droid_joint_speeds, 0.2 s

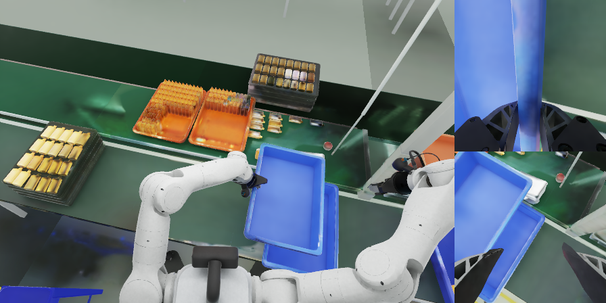R joints 86 -44 -108 -52 70 31 87, 364 -576 456, 40 15 -90, 34 -94 0, 82. L joints 141 95 -133 -79 -19 -30 -21, 448 -167 225, 14 -43 -89, 19 90 -40, 18. Camera -94 -21 1285, 57 0 -82, 3 -100 3

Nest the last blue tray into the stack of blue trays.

[0.00, 0.00, 0.00, 0.00, 0.00, 0.00, 0.00, 0.01, 0.15, 0.69, -0.41, 0.41, -0.66, 0.20, -0.61, 1.00]
